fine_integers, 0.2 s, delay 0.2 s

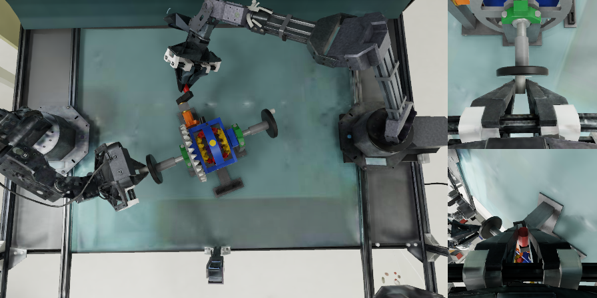R 128 82 107, -63 42 -65, 25 -69 -68, 13. L -102 183 121, 23 -54 -81, -93 -37 -1, 12. Camera -161 -10 797, 16 -2 -99, -2 -100 2
12810,8212,10738,-23153,-6270,7232,1308,-10239,18311,12087,22442,-15233,7326,1169

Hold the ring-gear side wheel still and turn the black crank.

12112,9021,12327,-23012,-6267,7051,933,-10251,18306,12085,22438,-15233,7320,820
